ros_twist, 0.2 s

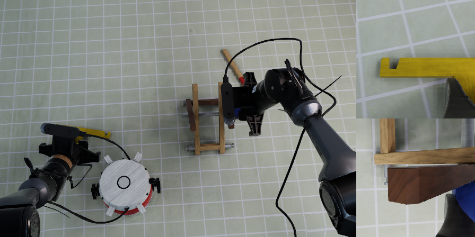R 401 -120 88, 13 26 -96, 99 3 14, 20. L 374 274 12, 69 -14 -71, -20 -98 0, 25. Camera -5 42 1074, 37 -2 -93, -4 -100 0

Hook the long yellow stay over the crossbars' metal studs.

right_twist: {linear: {x: 0.000, y: 0.000, z: 0.000}, angular: {x: 0.00, y: 0.00, z: 0.00}}
right_gripper: {position: 0.000}
left_twist: {linear: {x: 0.000, y: 0.000, z: 0.003}, angular: {x: 0.00, y: 0.00, z: 0.00}}
left_gripper: {position: 0.000}
